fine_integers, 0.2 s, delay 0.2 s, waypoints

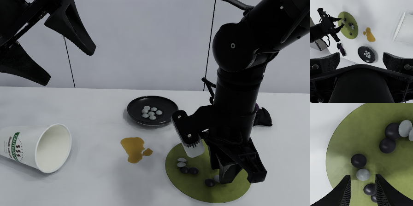R 303 -130 24, -1 0 -100, 98 21 -1, 27. L 351 124 203, 20 -59 -78, 21 81 -55, 100. Camera 10 -10 337, 86 -1 -52, 0 -100 1
30307,-13017,2395,-19743,-24320,79,2694,35076,12426,20307,2052,27364,-8834,9980

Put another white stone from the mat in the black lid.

30083,-13148,1430,-19566,-24514,373,2796,35089,12404,20342,2049,27351,-8841,9980
